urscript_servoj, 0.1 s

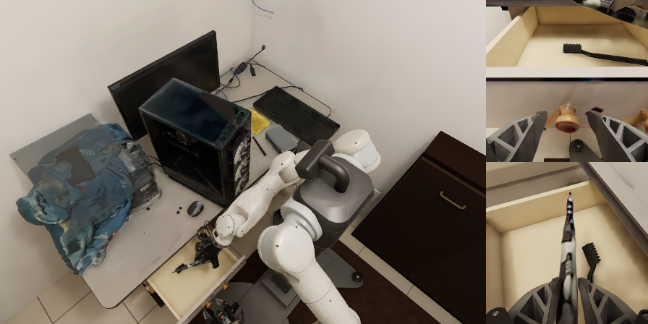R joints -46 -100 -1 -76 66 40 -28, 265 329 -3, 22 63 -75, 92 -40 -6, 18. L joints 150 -83 -127 -98 -20 -13 -38, 128 411 -61, 84 -7 -54, -8 -100 0, 42. Camera -70 463 1194, 35 -43 -83, -77 -64 1
servoj([-0.8068, -1.7415, -0.0238, -1.3298, 1.1541, 0.6954, -0.4970]) # right
rq_move(198) # right
servoj([2.6252, -1.4565, -2.2151, -1.7125, -0.3409, -0.2330, -0.6682]) # left
rq_move(126) # left

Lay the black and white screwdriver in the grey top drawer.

servoj([-0.8101, -1.7645, -0.0384, -1.2718, 1.1543, 0.6972, -0.4779]) # right
rq_move(255) # right
